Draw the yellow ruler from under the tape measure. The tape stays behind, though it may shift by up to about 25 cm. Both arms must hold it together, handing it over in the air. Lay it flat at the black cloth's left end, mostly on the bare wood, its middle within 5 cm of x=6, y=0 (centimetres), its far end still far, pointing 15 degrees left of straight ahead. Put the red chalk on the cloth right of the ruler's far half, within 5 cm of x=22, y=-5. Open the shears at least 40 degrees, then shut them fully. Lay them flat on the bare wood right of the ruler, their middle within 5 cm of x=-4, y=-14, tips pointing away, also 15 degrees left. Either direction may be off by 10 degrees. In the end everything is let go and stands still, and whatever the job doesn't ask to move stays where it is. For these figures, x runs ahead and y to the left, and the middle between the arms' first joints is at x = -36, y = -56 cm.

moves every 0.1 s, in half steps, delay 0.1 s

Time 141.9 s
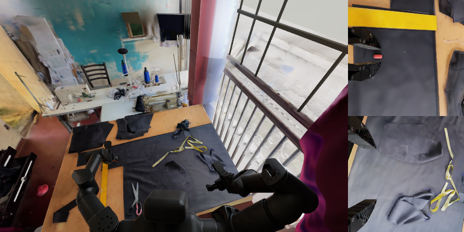C546 R560765348478591537587500550106e591629291 L364806414492593536598500521028e383708323

L503478506e493502493
L508500500
hold
hold
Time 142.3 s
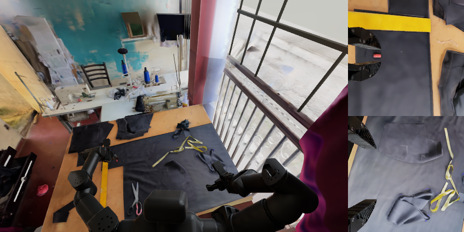C546 R560765348478591537587500550106e591629291 L364801415493593537598500520028e381707321

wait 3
L514500475497500500500
L530500448494502500500
L538504434493504499500
L528504460
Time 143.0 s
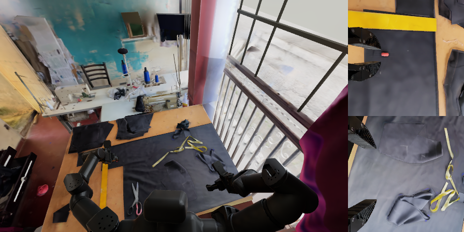C546 R560765348478591537587500550106e591629291 L367800408492594534598501520028e377706316

L527504462496504499511
L533500450496502499511
L538502436493504499508
L525504460
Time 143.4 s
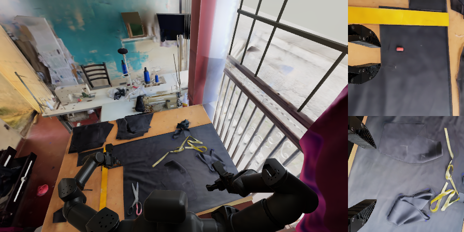C546 R560765348478591537587500550106e591629291 L374801398494595531598500519036e371706309

L525502463496502499500
L531500449496502499500
L538504436493504499500
L524504459e490506476
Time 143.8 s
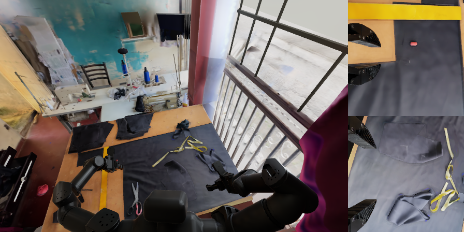C546 R560765348478591537587500550106e591629291 L379801389495596527599500517038e368705303

L525502460496502499500e492506475
L533502448494502500500
L540504435493504499500
L525504460
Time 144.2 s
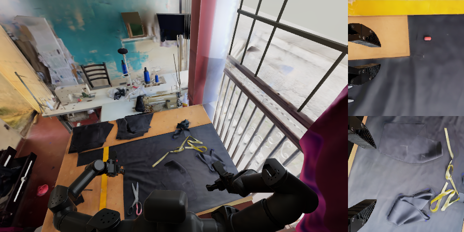C546 R560765348478591537587500550106e591629291 L385801379496597524599500516038e365705297

L521504459496502499508
L531502446494502500508
L540506432492504500507
L527506456
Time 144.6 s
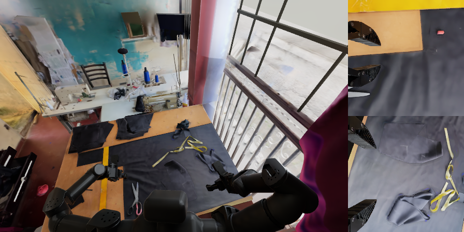C546 R560765348478591537587500550106e591629291 L391801370497598520599500514044e363703293

L525504458496502499500
L530502448494502500500
L540506432492504500500
L525504458
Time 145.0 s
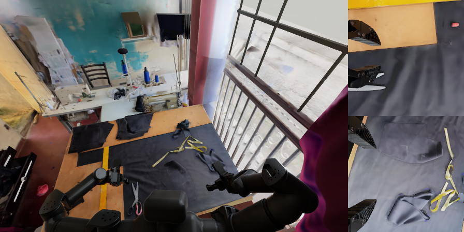C546 R560765348478591537587500550106e591629291 L397801360497599517599501512046e362701289

L524504456496502499500
L530502445493502499500
L540506429490502499500
L524504459
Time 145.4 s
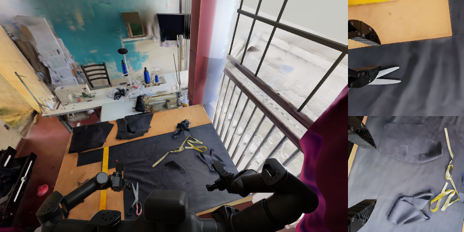C546 R560765348478591537587500550106e591629291 L403802350498599513599501511046e361699286

L524504456496502499508
L531502446494502500508
L541504431492504497506
L527504456494502497500
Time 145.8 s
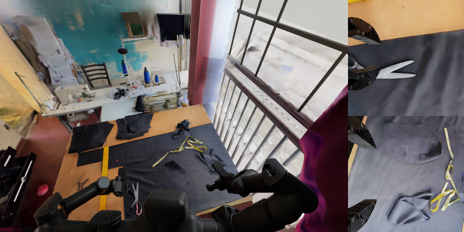C546 R560765348478591537587500550106e591629291 L409802340499600509600500509052e360698283

L524502456494502500500
L531502446494502500500
L538504436493504499500
L523504455494502500500
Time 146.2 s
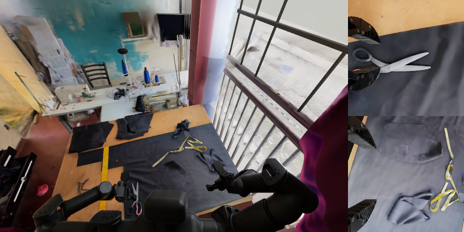C546 R560765348478591537587500550106e591629291 L414802331499600506600500508053e360697282

L518502465496502499500
L518502467
L518502467496500499500
L516502470
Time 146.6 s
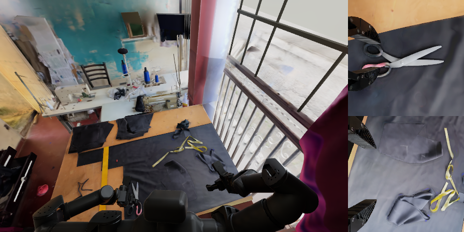C546 R560765348478591537587500550106e591629291 L419802324500600503600500507053e360697281

L511502477497500500500
L508502480
L508502486497502500500
L507502487
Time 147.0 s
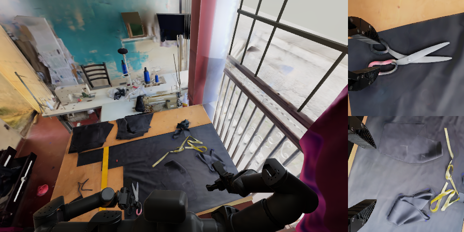C546 R560765348478591537587500550106e591629291 L421802320500600501600500506053e359697280

L507502487
L506502489
L506502489
L504502490
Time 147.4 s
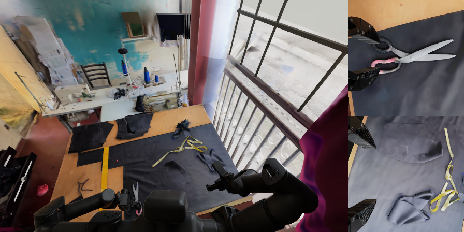C546 R560765348478591537587500550106e591629291 L422802318500600501600500506053e360698280

L501500493
hold
hold
hold
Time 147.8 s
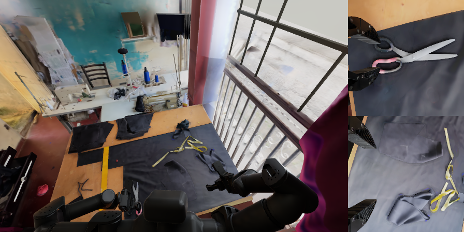C546 R560765348478591537587500550106e591629291 L422802317500600501600500506053e360698280

hold
L501518501
L501530504
L500532503
L499520501
L500516500
